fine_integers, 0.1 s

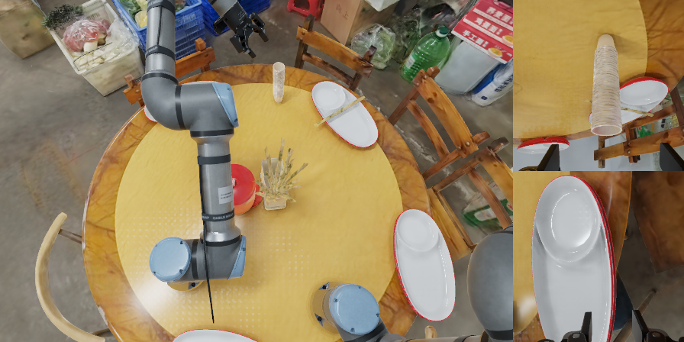R 235 -642 138, -10 48 -87, 20 -85 -49, 40. L 768 182 247, -21 -72 -67, 96 -29 1, 88. Camera -51 -5 1074, 39 10 -92, 24 -97 0
23539,-64159,13845,-26130,-3029,679,4012,76781,18224,24698,20021,14806,-8887,8760

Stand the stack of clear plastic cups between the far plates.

done
